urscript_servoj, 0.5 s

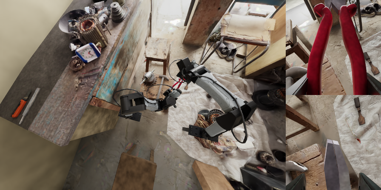R joints 41 109 100 -59 23 61, 379 -70 173, 51 -7 -85, -38 -91 -15, 55. L joints -65 104 38 45 -45 2, 282 -23 110, 92 -31 -24, -37 -89 -28, 50. Camera -15 85 804, 26 18 -95, 24 -96 -12
servoj([0.7104, 1.9035, 1.7386, -1.0222, 0.4001, 1.0702]) # right
rq_move(113) # right
servoj([-1.1430, 1.8155, 0.6716, 0.7869, -0.7939, 0.0398]) # left
rq_move(124) # left

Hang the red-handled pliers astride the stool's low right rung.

servoj([0.7384, 1.8391, 1.7981, -1.1315, 0.3856, 1.0811]) # right
rq_move(111) # right
servoj([-1.1427, 1.8068, 0.6760, 0.7885, -0.8076, 0.0250]) # left
rq_move(236) # left
